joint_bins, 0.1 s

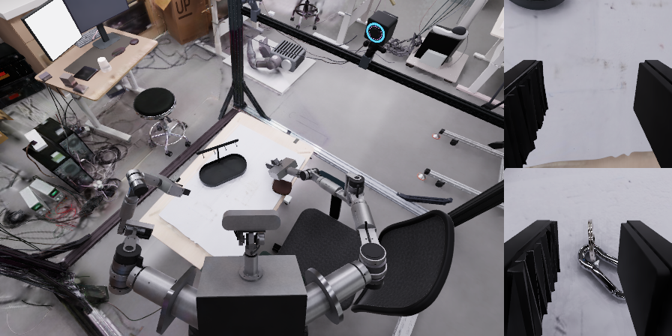R joints 13 57 6 -40 102 12 -24, 698 -135 44, 63 49 -60, 63 -77 2, 31. L joints 2 56 -84 -111 -59 117 -24, 432 309 236, 24 -43 -87, -59 -78 22, 47. Camera -152 10 1348, 53 -2 -84, -2 -100 1

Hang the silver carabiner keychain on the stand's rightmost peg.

125 133 136 136 131 132 119 94 128 128 128 128 128 128 128 166
